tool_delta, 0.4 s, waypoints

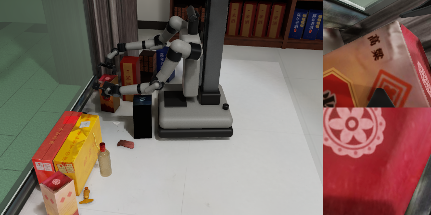R -412 1131 2062, -25 89 -39, -92 -34 -18, 90. L -398 1145 1943, -38 17 91, 40 -86 33, 0. Base. Camera 1379, 0 56 83, 100 0 0

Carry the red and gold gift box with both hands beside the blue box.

R516509487499498502499 L514513487498498500500 B500500500
